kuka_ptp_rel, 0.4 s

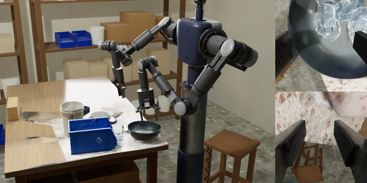R joints -42 74 53 -95 52 128 39, 403 -229 154, -15 -1 -99, 18 -98 -2, 38. L joints -115 -106 151 -100 -26 130 -147, 336 96 103, -13 6 -99, 94 -32 -15, 74. Camera 973 1687 908, -31 -89 -34, -94 33 0

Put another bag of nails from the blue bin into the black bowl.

R: GRIP(39.5)
L: PTP_REL {A1 -1.52, A2 0.06, A3 -0.26, A4 2.80, A5 0.33, A6 -2.00, A7 0.74}
L: GRIP(74.8)
